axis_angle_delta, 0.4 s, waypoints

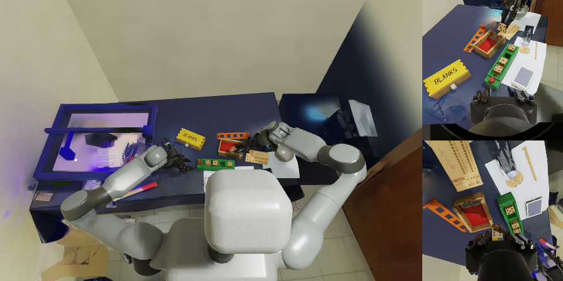R 556 -109 136, 15 59 -79, -90 41 13, 28. L 471 134 126, 27 -50 -82, -90 -44 -3, 46. Camera -87 24 1347, 50 0 -86, -1 -100 -1

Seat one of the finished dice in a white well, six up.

right position: 6.5 -3.1 -3.0; rotation: -0.94 -0.06 0.34 29.8; gripper: 0.0
left position: 0.0 0.0 0.0; gripper: 4.5
